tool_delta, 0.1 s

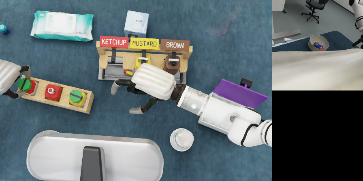R -31 881 134, -75 37 -55, -66 -34 67, 60, tips -21 87 129, -33 142 146, -32 81 87, -42 81 67, -56 83 55. L -342 1011 205, 38 92 -12, 30 0 95, 34, tips -3 93 122, 13 128 146, 18 80 84, 35 78 77, 50 82 63. Camera 1124, 0 98 18, 100 0 0

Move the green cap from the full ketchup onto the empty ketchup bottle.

R500500500500500500505t500501499i500500500 L498500501503500507515t500500500i500500500
